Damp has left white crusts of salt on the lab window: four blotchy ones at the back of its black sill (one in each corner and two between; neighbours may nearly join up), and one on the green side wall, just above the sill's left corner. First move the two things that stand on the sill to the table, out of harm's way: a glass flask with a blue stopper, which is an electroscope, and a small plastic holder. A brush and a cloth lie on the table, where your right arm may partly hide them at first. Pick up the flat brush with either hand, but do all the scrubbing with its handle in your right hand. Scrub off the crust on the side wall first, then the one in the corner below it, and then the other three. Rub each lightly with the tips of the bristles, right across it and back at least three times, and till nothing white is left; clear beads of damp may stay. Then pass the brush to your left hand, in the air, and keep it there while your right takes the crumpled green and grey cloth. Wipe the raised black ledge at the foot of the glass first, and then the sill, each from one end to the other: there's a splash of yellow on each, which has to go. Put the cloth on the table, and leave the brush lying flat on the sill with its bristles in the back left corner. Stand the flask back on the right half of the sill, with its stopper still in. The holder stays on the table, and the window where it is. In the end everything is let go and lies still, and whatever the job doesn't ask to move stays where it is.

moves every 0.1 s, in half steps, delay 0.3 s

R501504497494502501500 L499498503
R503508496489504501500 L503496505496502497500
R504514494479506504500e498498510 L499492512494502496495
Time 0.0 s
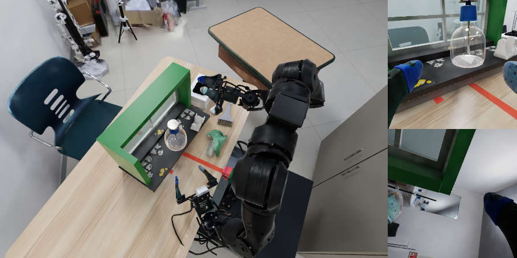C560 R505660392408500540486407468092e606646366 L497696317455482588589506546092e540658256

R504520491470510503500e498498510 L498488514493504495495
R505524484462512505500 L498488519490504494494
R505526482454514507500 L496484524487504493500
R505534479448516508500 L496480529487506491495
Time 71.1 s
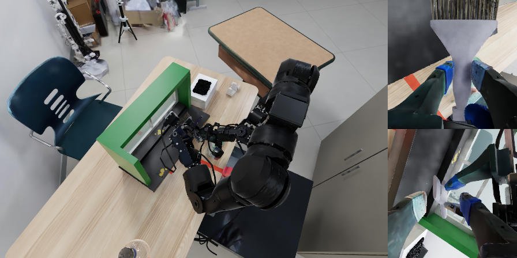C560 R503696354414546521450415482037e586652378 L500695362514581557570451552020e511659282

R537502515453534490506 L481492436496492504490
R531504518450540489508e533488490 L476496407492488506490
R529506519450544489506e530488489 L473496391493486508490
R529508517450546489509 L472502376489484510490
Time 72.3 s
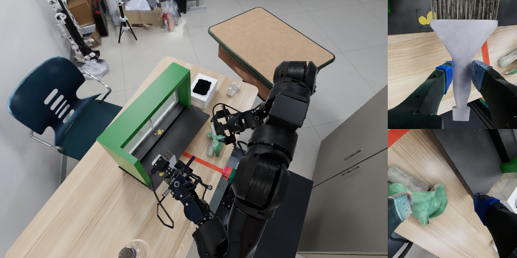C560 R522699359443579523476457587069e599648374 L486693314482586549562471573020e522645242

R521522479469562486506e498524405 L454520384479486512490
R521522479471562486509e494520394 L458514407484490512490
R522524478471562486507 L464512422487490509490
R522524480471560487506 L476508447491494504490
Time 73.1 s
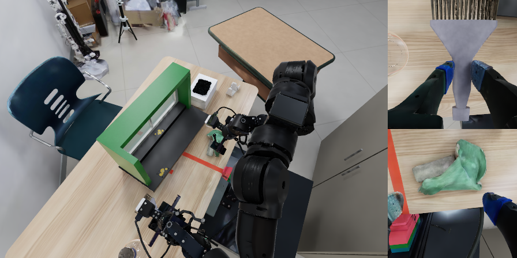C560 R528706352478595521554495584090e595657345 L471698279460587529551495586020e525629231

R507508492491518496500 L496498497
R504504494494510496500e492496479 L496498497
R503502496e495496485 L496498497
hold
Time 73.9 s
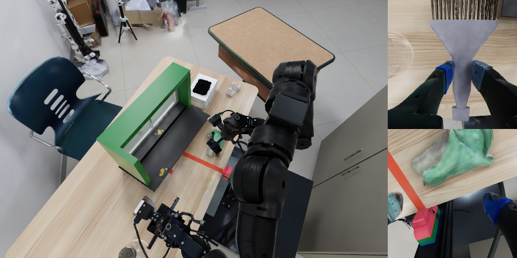C560 R530709349488599511576501565090e590656332 L470698277459587528551496586020e525628230

R499526498500502500500
R498546496500504500500
R496560497500506500500
R498556505
R495544516
R495524529504492503500
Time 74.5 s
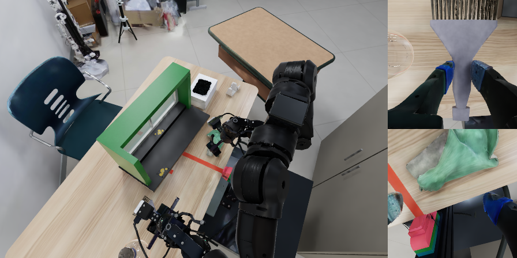C560 R530715349489599512576501564090e590656332 L470698277459587528551496586020e525628230

R499510538504484504500
R507502532509468509491
R512498519511456513491
R521500507512454514484e558480549
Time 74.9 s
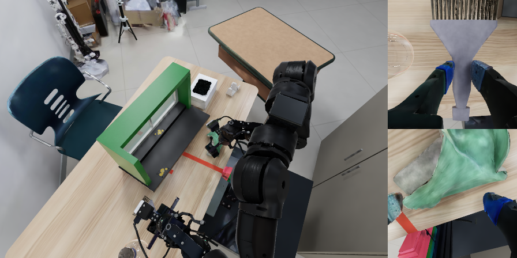C560 R530723352488599512575501566090e589657334 L470698277459587528551496586020e525628230

R522500505511454517488e560474553
R526502507513458522482
R529502508515466530487
R537506515513478531492
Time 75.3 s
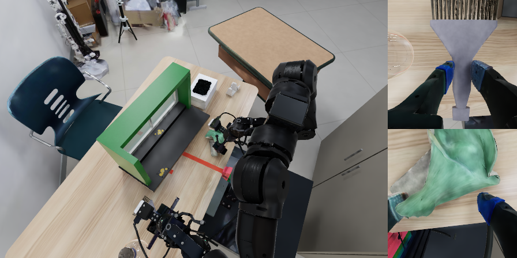C560 R532723357474595514552501585074e598655342 L470698277459587528551496586020e525628230

R543508523512486528500
R546508535511494526500
R547508537510498524500
R540508531508500516500
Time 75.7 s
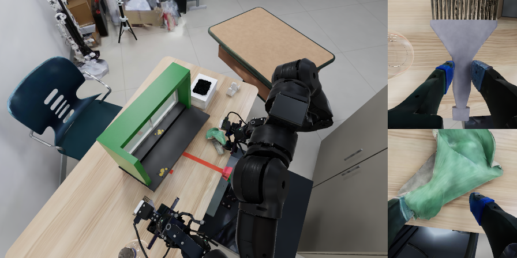C560 R535722359449584516532501595058e608647348 L470698277459587528551496586020e525628230

R531506522505500511500
R516490505503508510518
R510480493502516504518
R505474482500520504512
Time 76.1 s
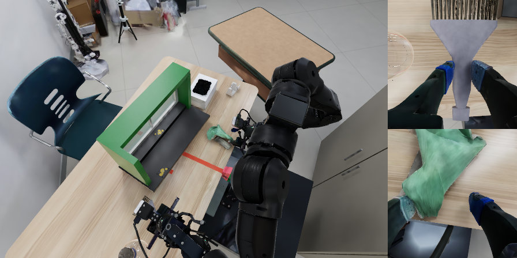C560 R542723365435573520530500595058e613642349 L470698277459587528551496586020e525628230

R497470481501520506500
R502482486499512503500
R498492492
hold
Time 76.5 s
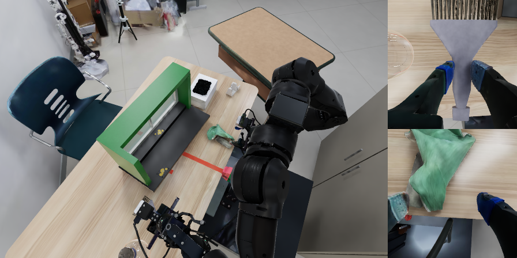C560 R545719365436570530542500591077e615640345 L470698277459587528551496586020e525628230

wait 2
R492504502501506502500
R484508504501512502500
R472518503500520500500
R464524504500526500500
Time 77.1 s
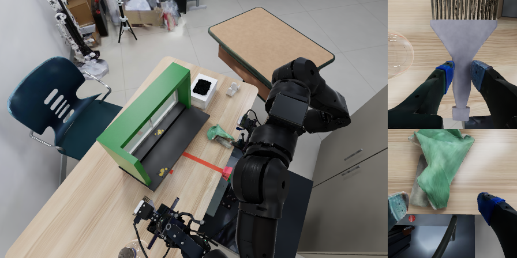C560 R545718364436570531544500590077e614640343 L470698277459587528551496586020e525628230

R467524505500518500500
R473524509500508500500
R485518510e486520521
R488512508e492514524
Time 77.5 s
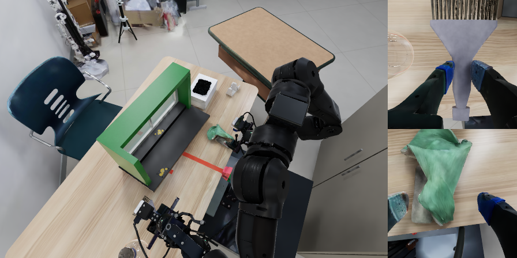C560 R539721365440569540556500583077e610644339 L470698277459587528551496586020e525628230

R495508503500498500460
R497504504500498500460
R500502500500498500460
R499500503500500500460
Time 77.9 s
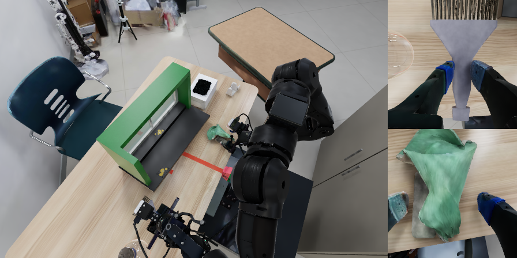C560 R536724366441570541558500581070e607648340 L470698277459587528551496586020e525628230

R498500501500500500468
R498500501500500500470
R498500501500500500470
R498500501500500500470
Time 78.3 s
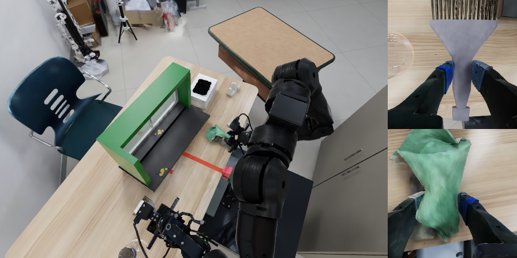C560 R536724366441570542558500582032e607648340 L470698277459587528551496586020e525628230

R500486500
R500472500
R496448502
R493432504
R489434505
R490446503
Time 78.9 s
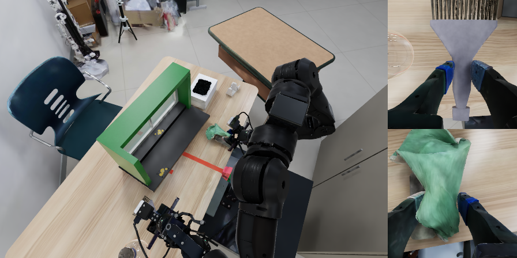C560 R536721367441570541558500581031e608647341 L470698277459587528551496586020e525628230

R496472500
R500488500
hold
hold
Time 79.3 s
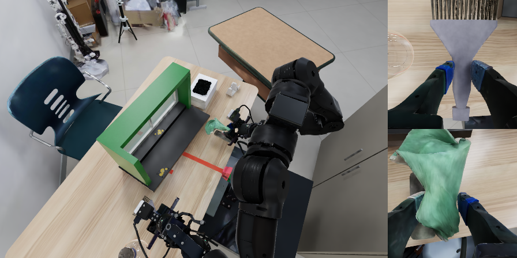C560 R534709368441569541558501581031e612643342 L470698277459587528551496586020e525628230

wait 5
R492492502499500498490
R483484506496500496490
R459472512493498495490
R440464519493498495490
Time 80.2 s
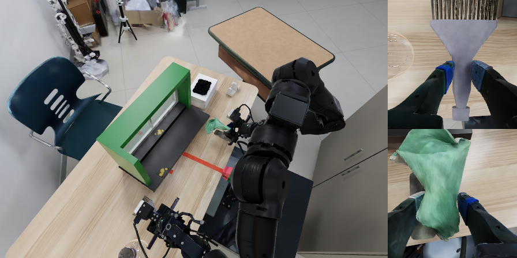C560 R534709367442570541558500582031e612643342 L470698277459587528551496586020e525628230

R417460526493498495490e442556509
R403464530492498493490e416568510
R403472530492500497490
R415482527495500498490
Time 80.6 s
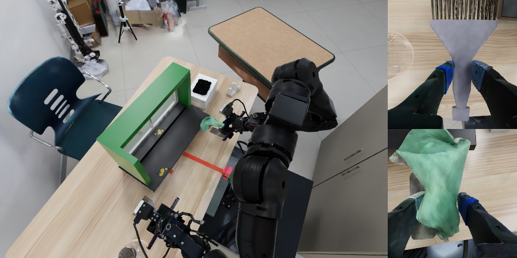C560 R527705369447577536557500582031e608648346 L470698277459587528551496586020e525628230

R442494518496500496490
R457496512
R478500504
R491500500
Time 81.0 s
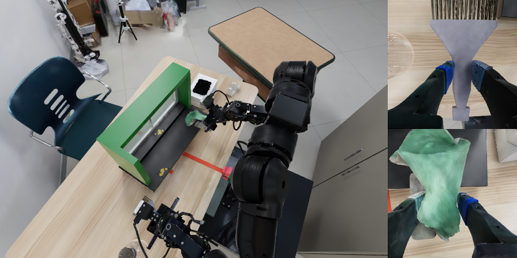C560 R511700375450581532556502582031e593658349 L470698277459587528551496586020e525628230

R496500497
R496500497
R496500497
R496500497
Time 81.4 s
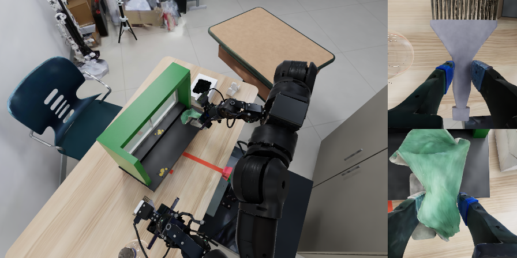C560 R507700376451581532556502582031e588660351 L470698277459587528551496586020e525628230

R496500497
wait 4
R487502511
R476504519503500501490
R459506534506502504490
R448508544507502505490
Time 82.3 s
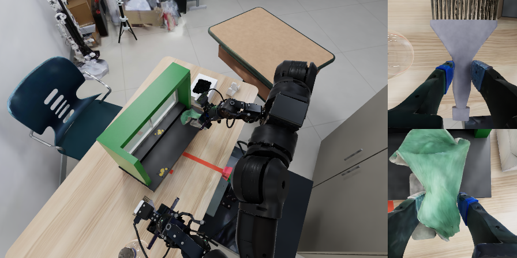C560 R507700376451581531556502583031e587660351 L470698277459587528551496586020e525628230

R464504531
R477510525
R478518527501502502490
R483516529
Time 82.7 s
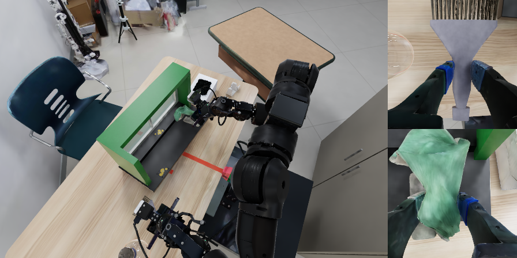C560 R498701383449578535556499583031e580662354 L470698277459587528551496586020e525628230

R495514518
R502510508
R503506505e503498514
R497504495e500498513
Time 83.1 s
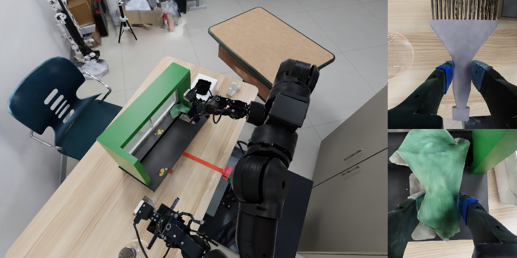C560 R495704387448578536556499583031e576662356 L470698277459587528551496586020e525628230

R490502485499496498490
R476502465499492498490
R467504452499490498490
R460504437497486499490
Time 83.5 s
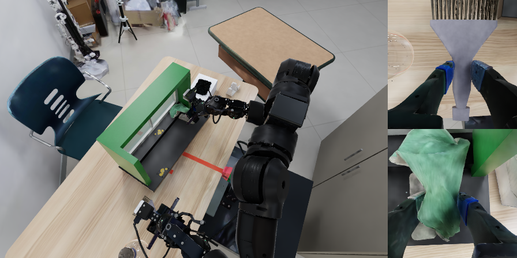C560 R494705387448577536557500582031e575662357 L470698277459587528551496586020e525628230

R459504440499486498490
R458504438499484498490
R458504438499482498490
R477504462499490498490
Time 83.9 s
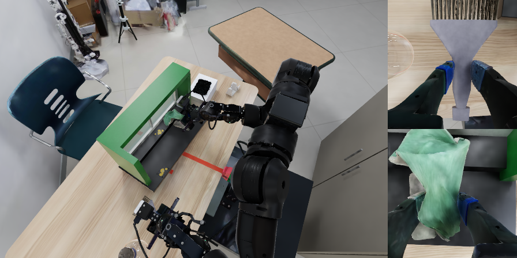C560 R487705377445577531550500587031e571663355 L470698277459587528551496586020e525628230

R475504463499488498490
R467506452500484500490e472496512
R474504457497486499490e478496515
R475504463499486498490
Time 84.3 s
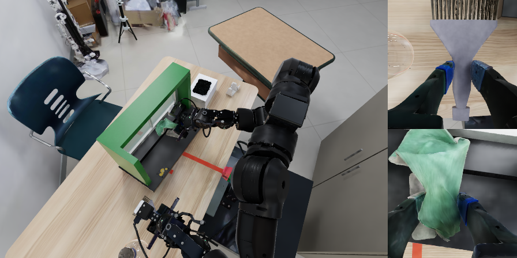C560 R479705367442578526541500591031e565663353 L470698277459587528551496586020e525628230

R468504458502484499490
R477504462499488498490
R478504460499488498490
R471504454499486498490e465490506
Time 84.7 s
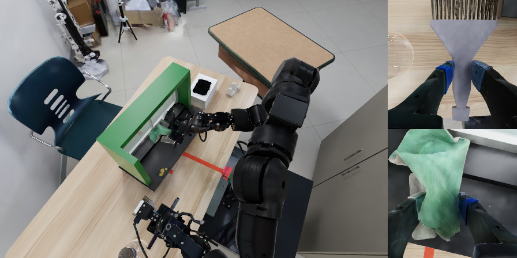C560 R473705358440577520531500595031e560662354 L470698277459587528551496586020e525628230

R465506439499482498490e457486503
R464506442499482498490
R466506445499484498490
R472506449499486498490
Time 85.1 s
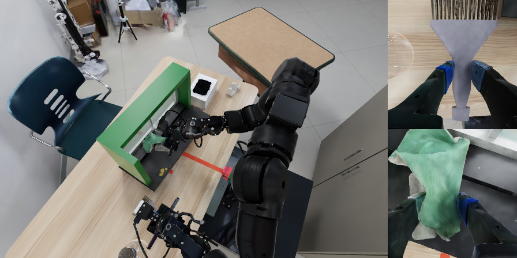C560 R466705347438577513519500598031e553660352 L470698277459587528551496586020e525628230

R484506468499490498490
R489506479498494496490
R491506482498494496490
R507498487502496499490
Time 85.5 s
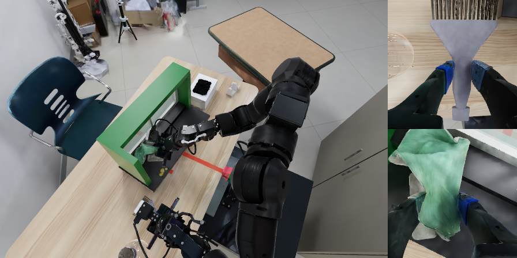C560 R460705338436577507510500599031e546658351 L470698277459587528551496586020e525628230

R522490496502500504490
R529484495501500506490
R530482497502500508490e529512523
R519488497e516506519
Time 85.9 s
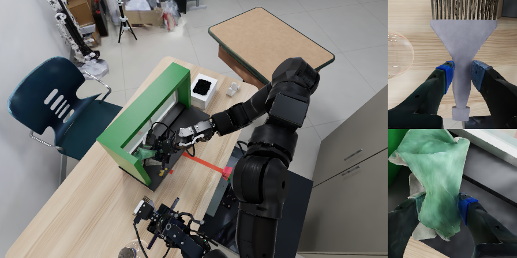C560 R459704334436577504507500600031e544656352 L470698277459587528551496586020e525628230

R508498498
R504502500
R505504502
R504504500
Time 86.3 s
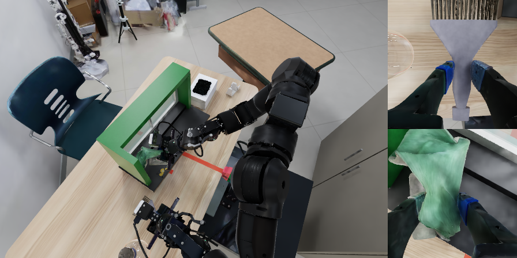C560 R463701333433574505506499600031e548658355 L470698277459587528551496586020e525628230

R505504502
R503504501
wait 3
R512502492500498500490
R523506484501494502490
R542510472503490505490
R555514466502486508490
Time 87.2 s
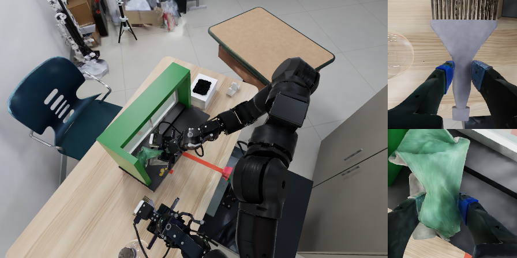C560 R464702333433574505506499600031e549659355 L470698277459587528551496586020e525628230

R539510474500490504490
R536510478502490504490
R541510471504486507490
R547528470502484504490e547510490
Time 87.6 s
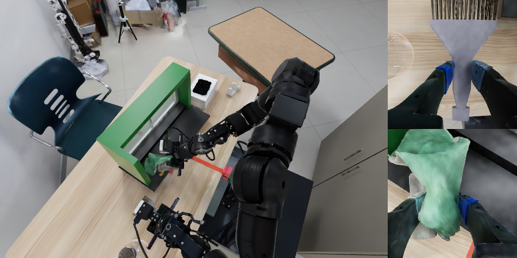C560 R474705326432573499499500600031e557661356 L470698277459587528551496586020e525628230

R541532475500486500490e541506488
R521528489500494500490
R508524498
R501518502
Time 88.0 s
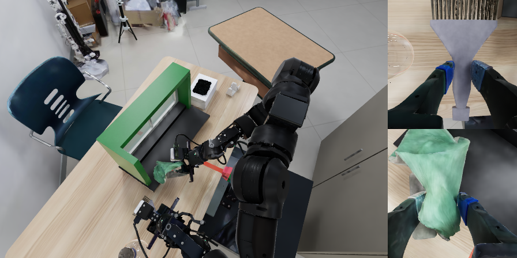C560 R482709320430571493489499599031e563662355 L470698277459587528551496586020e525628230

R498512501
R482506509501504502490
R468506516499508503490
R456506524499514503490
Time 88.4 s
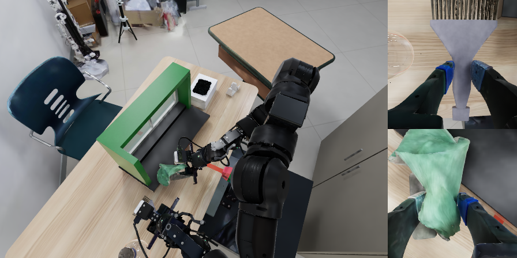C560 R483712320429570493488498599031e564663354 L470698277459587528551496586020e525628230

R451508531502518504490
R457512530504518503490
R462512528504516503490
R488514530502512499490
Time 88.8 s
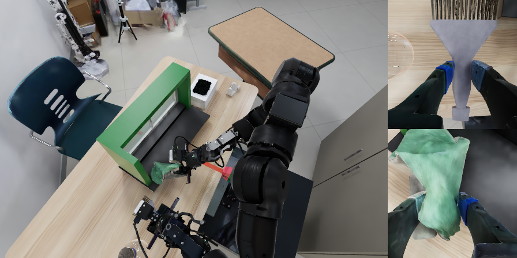C560 R474711323425566498496499600031e561662351 L470698277459587528551496586020e525628230

R513514536501510497490
R533510553501514497490
R545512565502518495490
R534512546502512495490
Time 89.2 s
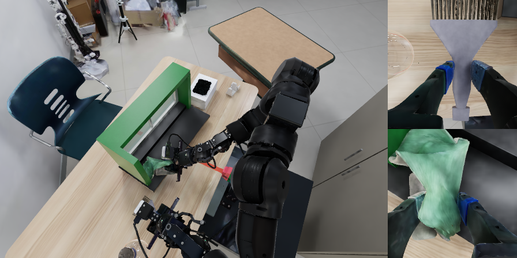C560 R469711327423564504503498600030e557662349 L470698277459587528551496586020e525628230

R535512543500512496490
R545512558500516496490
R538512550500514496490
R537512548499514494490
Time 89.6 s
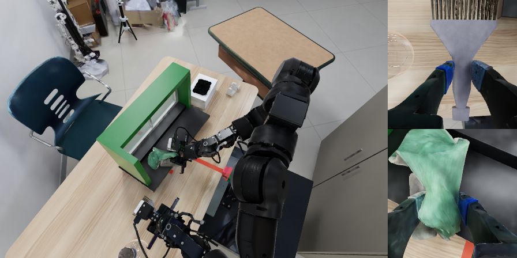C560 R474711336423563511512497599030e563663353 L470698277459587528551496586020e525628230

R546512557499516494490
R537512548502514495490e538500495
R539512548500514496490e539500485
R547512555497518495490
